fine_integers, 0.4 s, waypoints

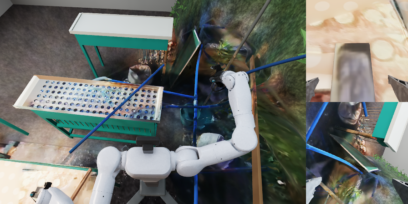R 552 -415 436, 75 18 -64, 58 28 76, 82. L -149 669 119, 8 63 -77, 99 -11 1, 82. Camera -173 -39 1279, 52 2 -86, 1 -100 -2
55194,-41529,43569,13646,19980,8385,8202,-14907,66932,11924,-19298,-17394,-7104,8215

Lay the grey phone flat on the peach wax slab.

55205,-41532,43581,13633,19990,8369,8260,-15142,66255,13123,-19281,-17361,-7021,8260
